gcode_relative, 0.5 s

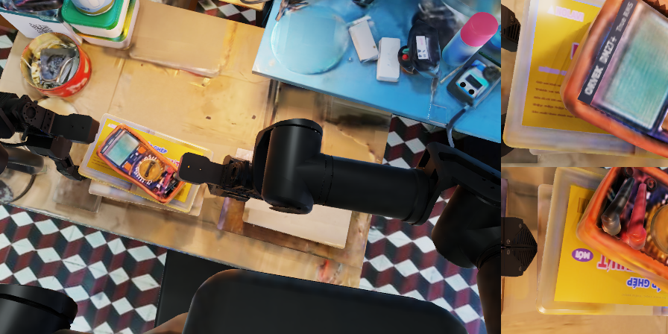R 259 140 64, 1 39 -92, 100 -4 -1, 0. L 279 422 70, -2 -17 -99, -100 4 1, 75. Camera 153 40 921, 18 3 -98, 16 -99 0

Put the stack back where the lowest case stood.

T1 G91 G1 X26.3 Y-7.9 Z4.0 A-0.5 B-0.3 C-0.1 S0.0
T2 G91 G1 X26.6 Y-8.0 Z1.2 A-0.7 B0.0 C-0.1 S74.7
